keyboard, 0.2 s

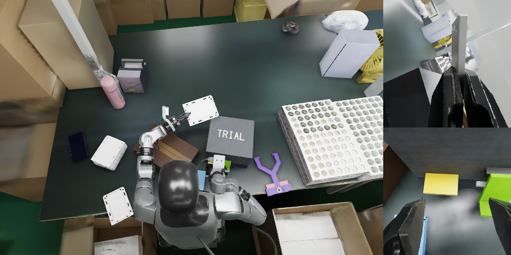R 90 1036 351, 3 72 69, 99 4 -10, 62. L -34 896 552, 83 -9 55, 16 -91 -38, 6. Camera 1120, -2 88 47, 100 2 0

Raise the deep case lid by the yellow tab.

R> a9 w6 i1 L> a5 r4 w4 i3 q1 j1 x6
